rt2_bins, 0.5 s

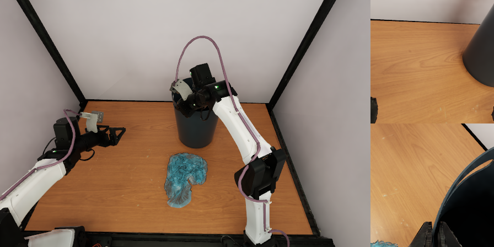R 452 -32 279, 40 55 -74, 82 -57 2, 7. L 388 235 208, 77 -48 -42, -35 -87 34, 90. Camera -55 -56 811, 63 0 -78, 2 -100 1

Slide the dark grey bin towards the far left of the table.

0 107 158 125 128 128 145 255 150 129 122 116 109 88 0
